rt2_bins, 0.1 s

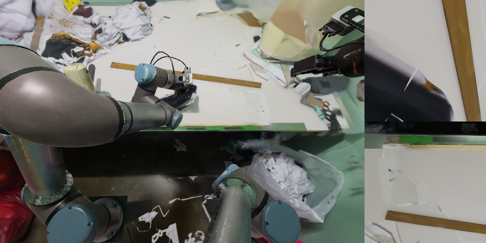R 378 -361 433, 48 0 -88, 0 100 1, 87. L 589 -66 99, 35 -62 -70, 65 -38 66, 10. Camera 77 -1 771, 42 -3 -91, -2 -100 2

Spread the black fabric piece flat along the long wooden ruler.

0 128 128 128 128 128 128 0 133 119 120 148 139 129 254
